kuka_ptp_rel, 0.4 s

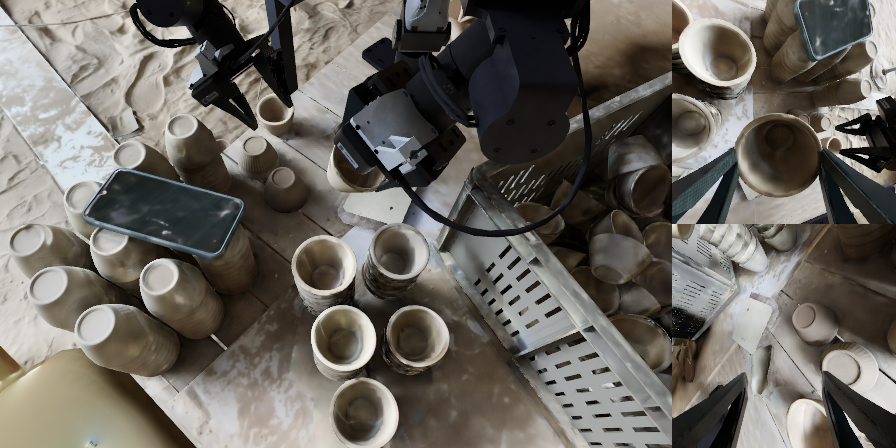R joints 41 114 82 -22 -37 8, 301 186 96, -4 76 -65, 70 -44 -56, 66. L joints 47 104 102 -83 35 36, 310 395 202, 47 -34 -81, 4 -91 41, 68. Camera 513 572 574, -30 -33 -89, -75 67 0

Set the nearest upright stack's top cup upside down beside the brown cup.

R: PTP_REL {A1 -4.61, A2 -3.09, A3 -7.58, A4 14.54, A5 -8.65, A6 18.62}
R: GRIP(65.0)
L: PTP_REL {A1 -0.52, A2 -8.87, A3 -16.38, A4 7.70, A5 12.89, A6 -11.22}
L: GRIP(65.1)
